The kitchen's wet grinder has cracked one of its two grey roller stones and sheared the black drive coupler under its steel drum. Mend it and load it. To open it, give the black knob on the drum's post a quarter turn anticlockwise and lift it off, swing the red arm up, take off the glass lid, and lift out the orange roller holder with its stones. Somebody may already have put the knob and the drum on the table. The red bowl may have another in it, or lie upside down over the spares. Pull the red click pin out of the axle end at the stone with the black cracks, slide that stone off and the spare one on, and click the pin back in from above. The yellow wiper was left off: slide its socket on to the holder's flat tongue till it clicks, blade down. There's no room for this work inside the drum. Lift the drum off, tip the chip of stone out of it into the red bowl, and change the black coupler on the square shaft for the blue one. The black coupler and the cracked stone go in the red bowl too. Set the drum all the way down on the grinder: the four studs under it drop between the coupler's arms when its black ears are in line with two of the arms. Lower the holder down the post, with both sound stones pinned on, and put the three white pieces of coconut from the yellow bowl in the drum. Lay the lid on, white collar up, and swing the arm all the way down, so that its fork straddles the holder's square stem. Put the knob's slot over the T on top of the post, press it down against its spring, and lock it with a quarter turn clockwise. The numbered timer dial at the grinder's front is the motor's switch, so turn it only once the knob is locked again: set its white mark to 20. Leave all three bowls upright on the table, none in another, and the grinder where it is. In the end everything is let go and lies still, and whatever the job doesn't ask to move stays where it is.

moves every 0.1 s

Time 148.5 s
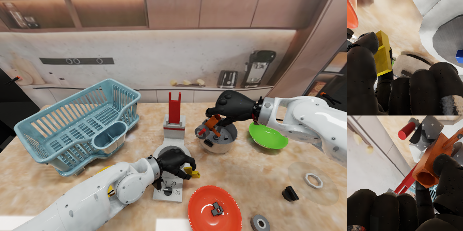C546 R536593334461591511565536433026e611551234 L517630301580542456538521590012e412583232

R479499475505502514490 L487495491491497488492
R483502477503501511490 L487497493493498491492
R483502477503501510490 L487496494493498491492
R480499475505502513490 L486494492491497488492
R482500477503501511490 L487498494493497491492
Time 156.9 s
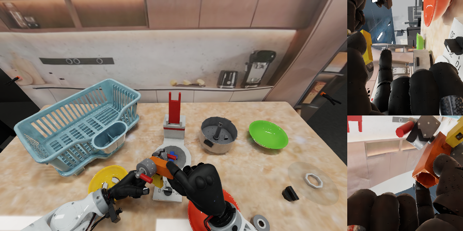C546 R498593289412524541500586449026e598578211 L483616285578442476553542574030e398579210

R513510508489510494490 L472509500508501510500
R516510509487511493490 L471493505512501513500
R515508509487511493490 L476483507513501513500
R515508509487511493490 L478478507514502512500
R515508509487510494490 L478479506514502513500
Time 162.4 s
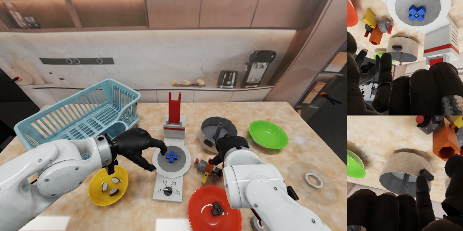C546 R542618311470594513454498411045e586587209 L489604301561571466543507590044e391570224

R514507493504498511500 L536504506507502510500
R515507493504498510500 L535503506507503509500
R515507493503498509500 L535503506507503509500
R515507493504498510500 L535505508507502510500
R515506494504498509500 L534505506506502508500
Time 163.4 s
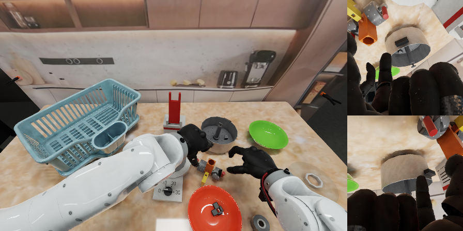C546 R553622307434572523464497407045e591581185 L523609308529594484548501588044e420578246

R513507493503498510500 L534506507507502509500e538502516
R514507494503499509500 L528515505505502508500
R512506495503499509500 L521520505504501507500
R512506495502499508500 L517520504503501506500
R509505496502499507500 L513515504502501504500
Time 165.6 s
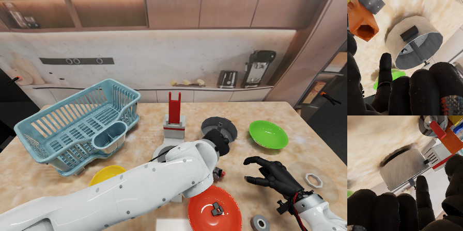C546 R566626302410534525474500404045e590581182 L537620312516598492551499586044e437579251

L502525501
L501521502500501501500
L500512501
L498511499
L499511499
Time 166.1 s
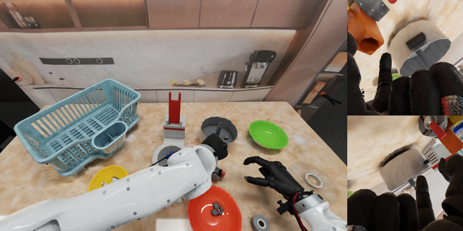C546 R566626302410534525474500404046e590581182 L538627312515599492552499586044e439580250

L499512498
L500510499
L500510499
L499510499
L499510499
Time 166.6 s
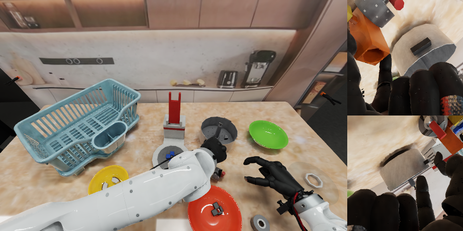C546 R566626302410534525474500404046e590581182 L538631312515599492552499585044e439581250

L499507499
L499504499
L499502499
L499502499
L499502500
hold
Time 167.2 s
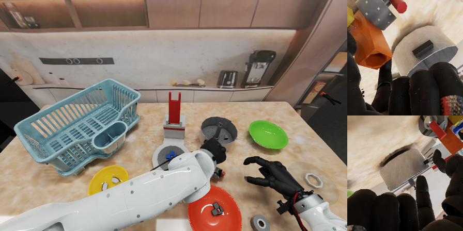C546 R566626302410534525474500404046e590581182 L538632312515599492552499586044e439581249

hold
hold
hold
L500500500500500500462
L500500500500500500462
L500500500500499500486
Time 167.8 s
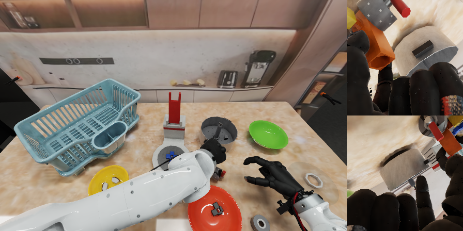C546 R566626302410534525474500404046e590581182 L538633312515599492552499586025e439581249

L500500500500499500486
L500500499500500500486
hold
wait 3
R491508498500500501483 L500502500
R484513496500501501483 L500503500
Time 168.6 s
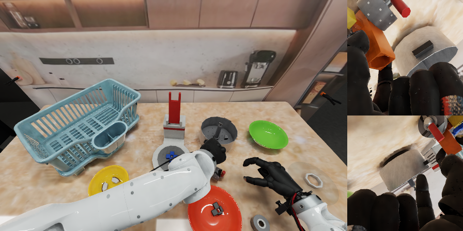C546 R565627302410534525473501404039e590581182 L538633312515599492551499586025e440581249

R482515496499501500495 L500504500
R490509498 L499504500
R491506499 L499504499
R490506501 L499504499
R489506501 L499504499
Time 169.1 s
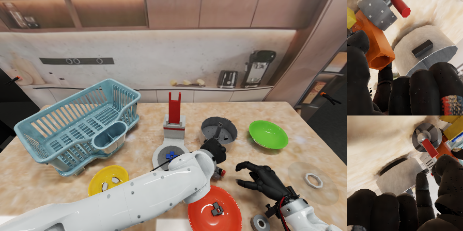C546 R558632301410535526472500404031e586583182 L538633312516598493551498586025e440581249

R492505501 L499504499
R493505501 L499504499
R493505501 L498504499
R493504501 L498504499
R493504501 L498504499
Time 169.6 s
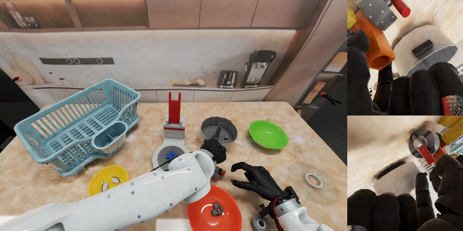C546 R555634301410534526472500404031e584584182 L538633312516598493551498586025e440581249

R496503501 L498504499
R498502500 L499504499
L499504499
L498504499
L498504498
L498504498
L498504499
L498504499
L498504498
L498504498
R497503507 L498505498
R495505512 L497505498
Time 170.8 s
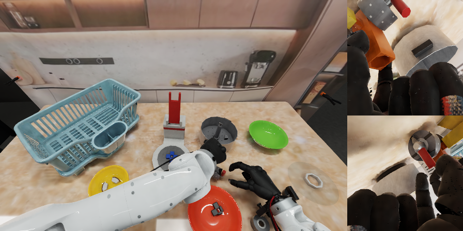C546 R554635302410535526472500404031e583585183 L538633312516598493551498586025e440581249

R494504513 L497506497
R496503510 L497507497
R495503506 L497506497
R494503503 L497506497
R493503502 L497506498
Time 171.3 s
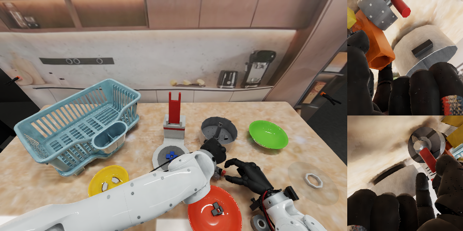C546 R551637307410535526472500404031e581587188 L538633312516598493551498586025e440581249

R493502502 L497506498
R493502502 L497506498
R495502501 L497506498
R498501501 L497506498
L497506498
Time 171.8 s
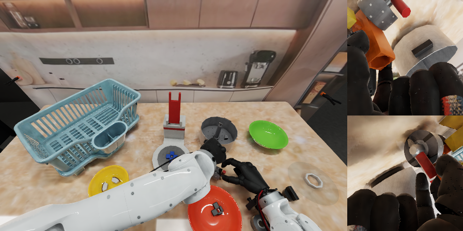C546 R548638307410534526472500404031e580588188 L538633312516598493551498586025e440581249

L497506498
L497506498
L497506498
L497506498
L497506498
L497506498
R500500500500501501470 L497506498
R500500500500501501470 L497506498
R501500500500500500495 L497506497
R501500499500500500495 L497506497
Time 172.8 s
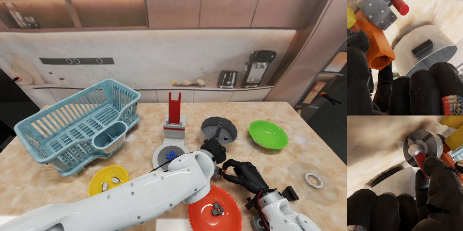C546 R548638307410534526472500404010e580588188 L538633312516598493551498586025e440581249

R501500499500500500495 L497506498
L497506498
L497506497
L497506497
L497506498
L497506498
L497506498
L497506498
L497506498
R500496500 L497506498
R500492500 L497506498
R500489501 L497506498
R500489501 L497506498
R500489501 L497506498
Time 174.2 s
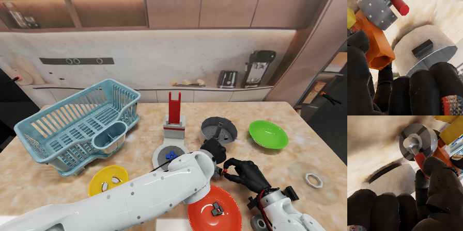C546 R548634307410534526472499404009e581587187 L538633312516598493551498586025e440581249

R500488500 L497506498
R500488499 L497506498
R501489498 L497506498
R502489498 L497506498
R502489497 L497506498
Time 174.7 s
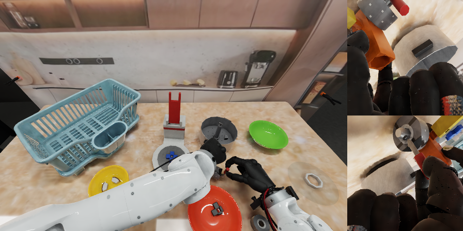C546 R549630306410534526472499404009e582586184 L538633312516598493551498586025e440581249

R501493497500500500495 L497506498
R500497498 L497506498
L497506498
R500498501 L497506498
R500498502 L497506498
R500499501 L497506498
R500499501 L497506498
L497506498
L497506498
R509496498 L497506498
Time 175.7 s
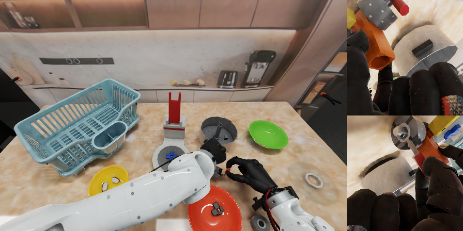C546 R549628305410534526472499404009e583585183 L538633312516598493551498586025e440581249

R518493495 L497506498
R524496495499499492495 L497506498
R524499495499496485495 L497506498
R516501498500495483495 L497506498
R509505501500495482495 L497506498
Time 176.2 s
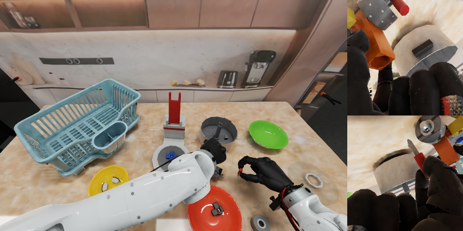C546 R560627303417552522477504403009e590581182 L538633312516598493551498586025e440581249

R504507502500494482495 L497506498
R503507502500494482495 L497506498
R502506502500494482495 L497506498
R501506502500494482495 L497506498
R502506502500494482495 L497506498
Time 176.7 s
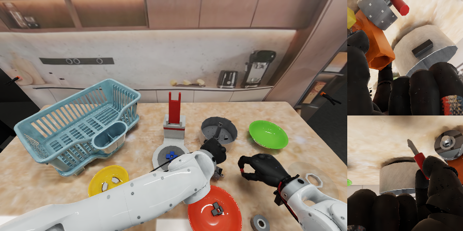C546 R562631305438577514489509401009e595578185 L538633312516598493551498586025e440581249

R502507502499494482495 L497506498
R503507502499494482495 L497506498
R503506502500494483495 L497506498
R503506501500494483495 L497506498
R504507501500494482495 L497506498
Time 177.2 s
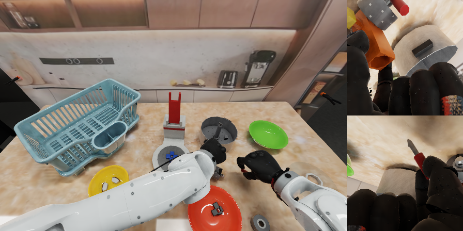C546 R565634306463592509501510401009e600576189 L538633312516598493551498586025e440581249

R504506501500494482495 L497506498
R504506501500494482495 L497506498
R504506501500494482495 L497506498
R504507501499494482495 L497506498
R505507501499494482495 L497506498
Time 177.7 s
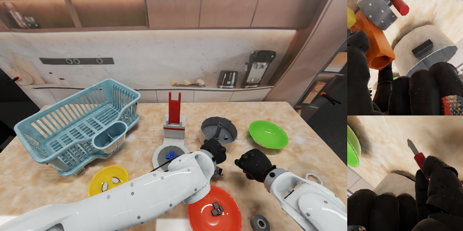C546 R570638307499600506515506401009e603574195 L538633312516598493551498586025e440581249

R505507501500494482495 L497506498
R505512501500495483495 L497506498
R504516500499495485495 L497506498
R503514499499497490495 L497506498
R499512499499499496495 L497506498
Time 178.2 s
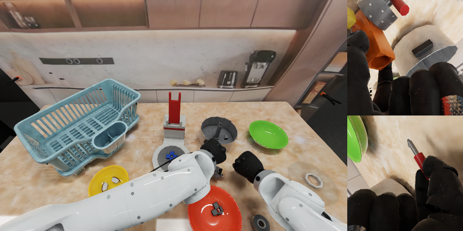C546 R572643307524597507524501403009e603574199 L538633312516598493551498586025e440581249

R499512499499499498495 L497506498
R500511499 L497506498
R499510499 L497506498
R499509499500500499495 L497506498
R499509499 L497506498
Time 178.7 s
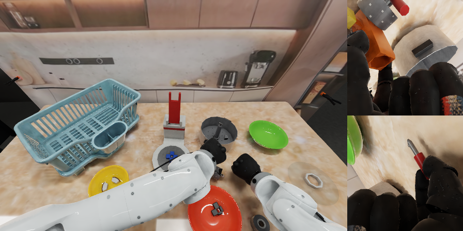C546 R573647307526596507524500403009e602576200 L538633312516598493551498586025e440581249

R499509499 L497506498
R499507499 L497506498
R499504499 L497506498
R499502500 L497506498
R499502500 L497506498
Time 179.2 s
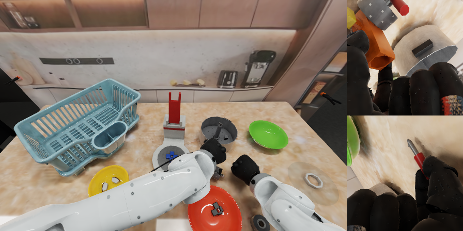C546 R573649307526596507524500403009e601576200 L538633312516598493551498586025e440581249

R499502499 L497506498
L497506498
L497506498
L497506498
L497506498
R500500500500500499540 L497496498498500500490
R500500500500500499540 L496485498
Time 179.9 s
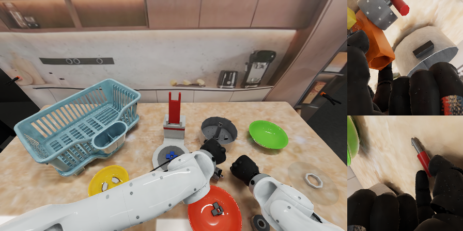C546 R573649307526596507524500403019e601576200 L538633311516598492551499586025e439581249

R499483500500500500540 L496475502497500495490
R500464500500500500527 L499468505496501490490
R499461501502503506515 L496468507495501489490
R496467500503506513505 L496467507495500489490
R496479498503508515500 L496466508495500489490
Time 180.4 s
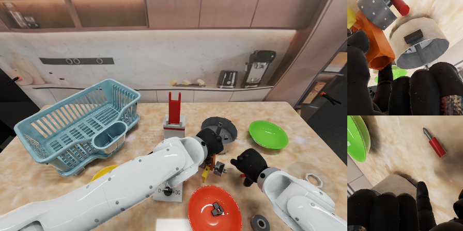C546 R571637306516598506520503402065e604573198 L535620312528594482552501585025e433580249

R497486498503508515500 L496467507495501488490
R496492497503508516500 L497479506497500493490
R496493497503508517500 L499491504
R496494496502509517500 L502497500
R496493497503509516500 L502496501
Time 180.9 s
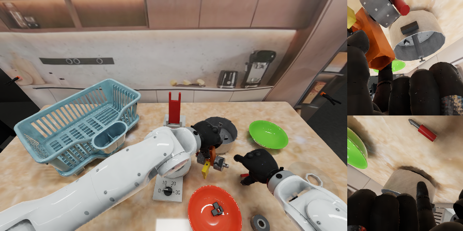C546 R568632305484598512500512401065e602574190 L534613314537590477552501585025e430580249

R495493497503509516500 L502496501
R496493497502508517500 L502496501
R496492497503508517500 L501497501
R497492497503509516500 L501498500
R495492496502509516500
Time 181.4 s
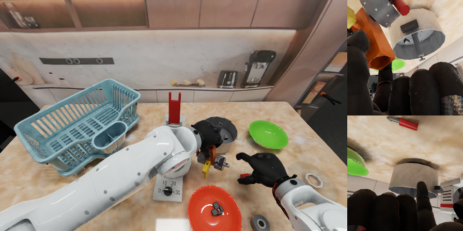C546 R564628303457588521481514403065e596576182 L534612314537590477553500585025e430579250

R495491497502509516500
R495490497503508517500
R496490497503508517500
R496491497502509516500
R495490497503509517500
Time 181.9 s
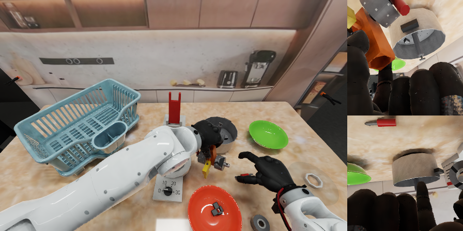C546 R562624302438572532464510407065e588579176 L534612314537590477553500585025e430579250

R494490497503508517500
R493491498502508516500
R492494501502506512500
R492497502501504507500
R492500502501502504500
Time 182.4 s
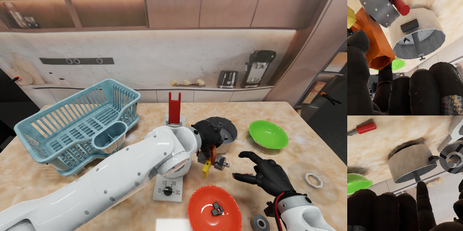C546 R558620302427554543451503413065e580582172 L534612314537590477553500585025e430579250

R491500503501502504500
R492500503501502505500
R492500503501502505500
R494500502500501503500
R496500501
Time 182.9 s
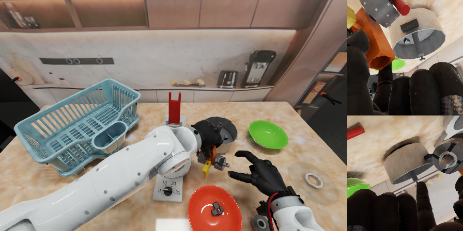C546 R555620303425548546448500415065e576584172 L534612314537590477553500585025e430579250

hold
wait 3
R491503504
R485506507
R484507507501500499500
R488506506
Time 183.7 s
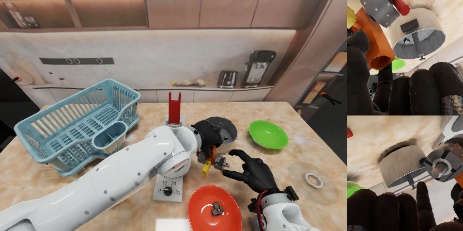C546 R549622306426548547448501415065e573586174 L534612314537590477553500585025e430579250

R490505505
R493504504
R494503504
R494503504
R494503504
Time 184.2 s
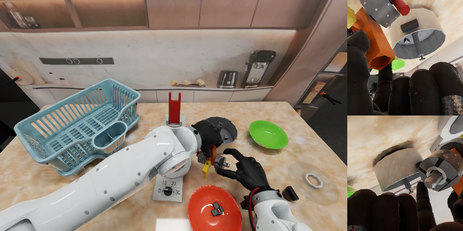C546 R546624307426548547448501415065e572587177 L534612314537590477553500585025e430579250

R494503504
R496502503
R498501501
hold
hold
hold
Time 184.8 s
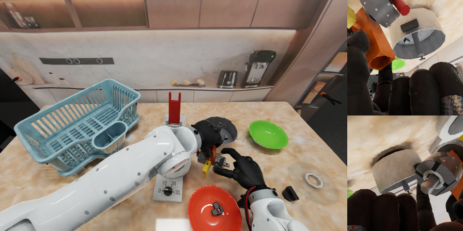C546 R544625309426548547448501415065e571588178 L534612314537590477553500585025e430579250

R501501500500500500461
R501501500500500500461
R501500500500500500485
R501501500500500500485
R500501500500500500485
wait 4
R503499498
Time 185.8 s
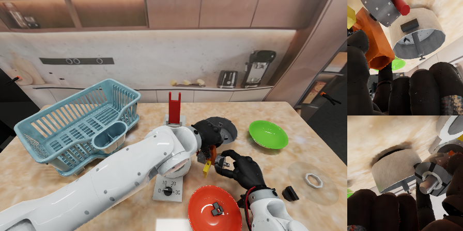C546 R544625309425548547448501415047e571588177 L534612314538590477553500585025e430579250

R505497496
R511495492
R516493490
R519493489
R519492489
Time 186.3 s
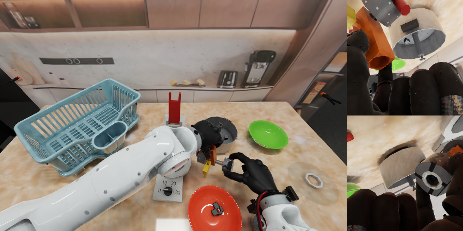C546 R550623305425548547447501415047e573585174 L534612314537590477553500585025e430579250

R518492489
R518491489
R513491485500495493490
R508492482501491487490
R497494484501490485490
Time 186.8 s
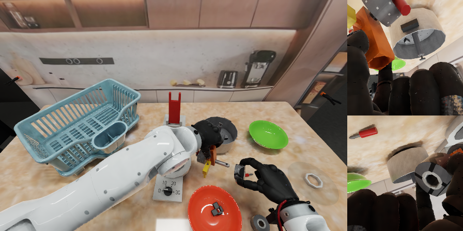C546 R558621297429557541454507411047e581579168 L534612314537590477553500585025e430579250

R489496487501489485490
R483496489501488485490
R483498489500488485490
R482498489500489485490
R482498489501489485490
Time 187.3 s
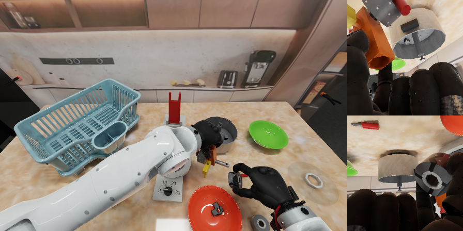C546 R552621291442576528476517405047e589574168 L534612314537590477553500585025e430579250

R482499488501488485490
R483499488500488485490
R483499489500488486490
R483499489500488486490
R484500488500488485490
